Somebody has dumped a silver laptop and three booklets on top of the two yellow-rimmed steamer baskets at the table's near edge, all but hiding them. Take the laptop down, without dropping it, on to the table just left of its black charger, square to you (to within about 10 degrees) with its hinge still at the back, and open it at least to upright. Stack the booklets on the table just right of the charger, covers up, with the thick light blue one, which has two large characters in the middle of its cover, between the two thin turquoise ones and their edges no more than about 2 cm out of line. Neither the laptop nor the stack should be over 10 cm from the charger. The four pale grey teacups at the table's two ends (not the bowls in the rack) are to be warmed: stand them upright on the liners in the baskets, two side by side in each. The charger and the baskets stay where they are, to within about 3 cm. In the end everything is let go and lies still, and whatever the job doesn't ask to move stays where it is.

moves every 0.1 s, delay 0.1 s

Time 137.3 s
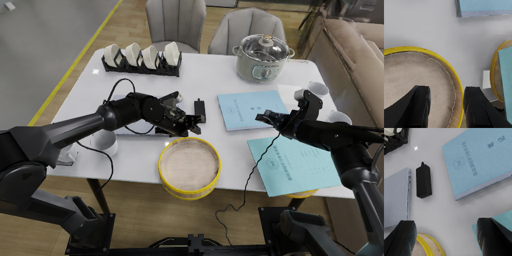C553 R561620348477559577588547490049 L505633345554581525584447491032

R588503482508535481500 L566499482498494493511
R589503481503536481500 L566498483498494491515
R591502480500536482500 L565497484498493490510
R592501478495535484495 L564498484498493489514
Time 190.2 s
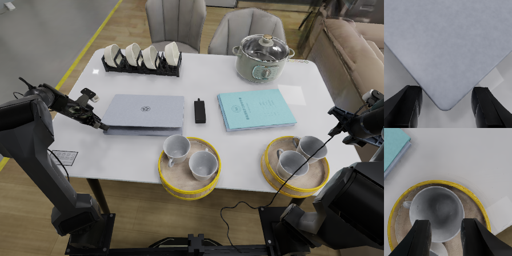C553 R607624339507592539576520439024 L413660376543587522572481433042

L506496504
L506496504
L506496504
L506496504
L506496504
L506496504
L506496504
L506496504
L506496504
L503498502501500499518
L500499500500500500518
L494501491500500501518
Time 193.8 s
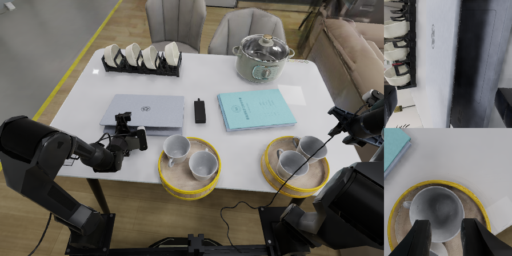C553 R607624339507592539576520439024 L441656374504541591501591459086

L507486527510506503500
L506481521510506503500
L506476516510506503500
L506472513510506503500
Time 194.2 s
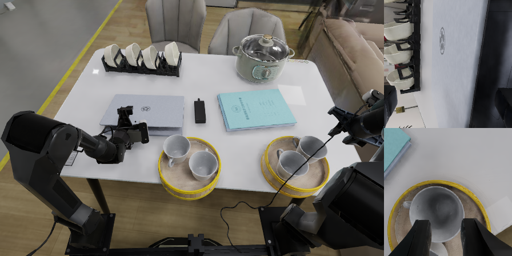C553 R607624339507592539576520439024 L442655380505541591501591459086

L506467513511506503500
L505464513512506504500
L504464513512506504500
L503464514512505505500
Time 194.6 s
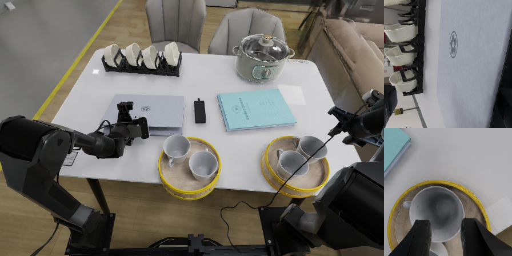C553 R607624339507592539576520439024 L442650382506541591502591459086

L503463515512505505500
L502457517514505505500
L502449520517504505500
L501441524519504504500
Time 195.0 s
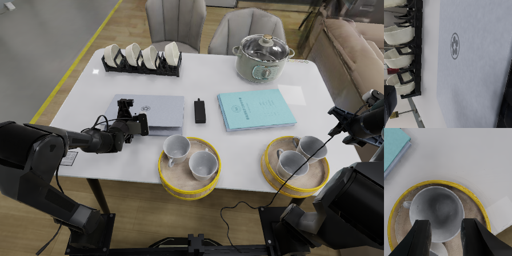C553 R607624339507592539576520439024 L443649382507546589501589454087

L501435528521503504500
L500427534523503504500
L499420539525502505500
L498416545527502505500
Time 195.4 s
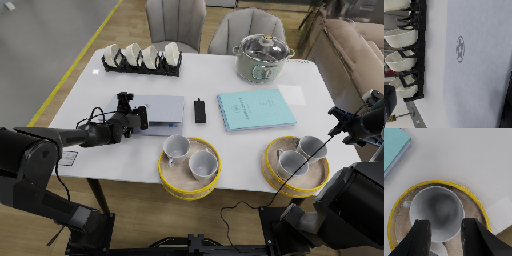C553 R607624339507592539576520439024 L444642387509546588501589454088

L496417547526501505500
L494420554526500505500
L493425558526500506500
L492434562526500506500
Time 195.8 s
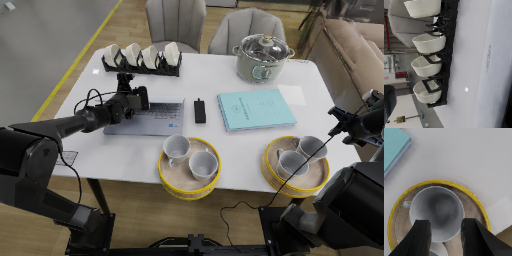C553 R607624339507592539576520439024 L446628400511539592503592461088

L491439564526500506500
L490448565525499506500
L490455563524499506500
L490465559523499506500
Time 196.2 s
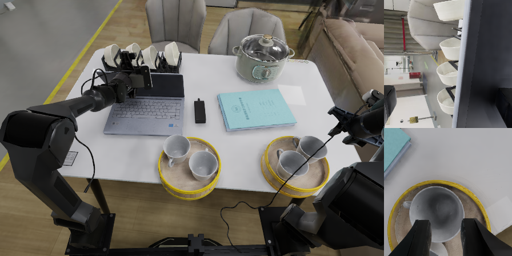C553 R607624339507592539576520439024 L447620419511529595503595470088

L490472555522500506500
L490478550521500506500
L490482546520500506500
L491479538519500506500
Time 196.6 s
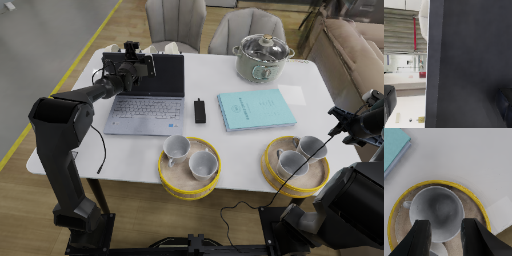C553 R607624339507592539576520439024 L447622435510523597503597477088

L491477530518500506500
L491474518517500506500
L491471510516500506500
L491469493515500506500
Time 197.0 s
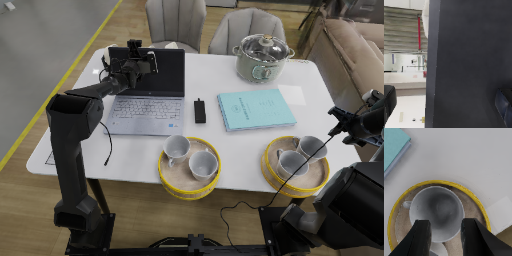C553 R607624339507592539576520439024 L447625442510520597504598479087

L490468479515501506500
L489467462515501506500
L490459451517501506500
L492454456518501505500
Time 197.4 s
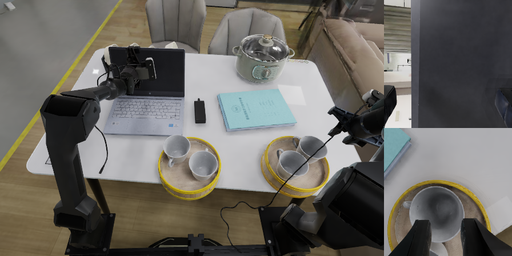C553 R607624339507592539576520439024 L445628432509523597503597476087

L494455464518502505500
L496460480517502505500
L497464490516502505500
L498466497516502505500
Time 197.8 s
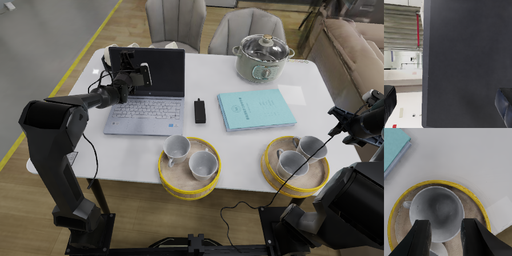C553 R607624339507592539576520439024 L443624423508521597503598478087

L498467498516502505500
L498467499516502505500
L498467499516502505500
L499469499515502505500
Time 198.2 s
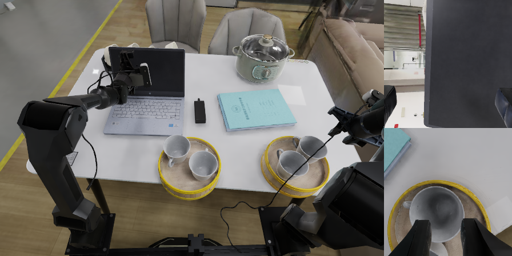C553 R607624339507592539576520439024 L443623423508518598502598482087

L500474500512502504500
L500480500509501502500
L499486501507500500500
L499491501505500500500
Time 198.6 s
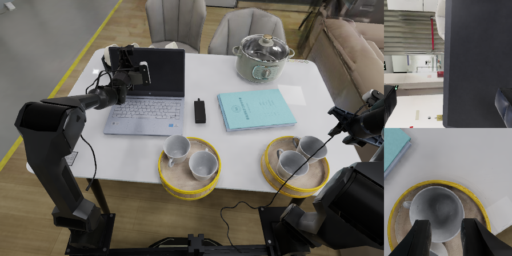C553 R607624339507592539576520439024 L443617423510510599499599490087

L499495501
hold
hold
hold
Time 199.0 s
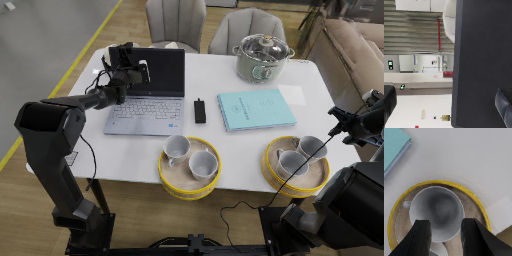C553 R607624339507592539576520439024 L443616423510507599499600493087

hold
hold
hold
hold
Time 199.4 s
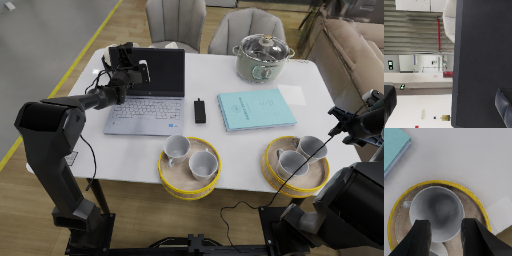C553 R607624339507592539576520439024 L443616423510507599499600493087

hold
hold
hold
hold
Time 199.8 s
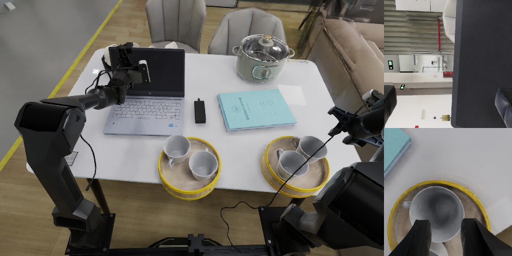C553 R607624339507592539576520439024 L443616423510507599499600493087

hold
hold
hold
hold
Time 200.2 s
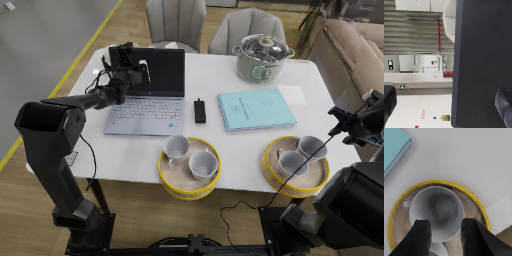C553 R607624339507592539576520439024 L443616423510507599499600493087

done
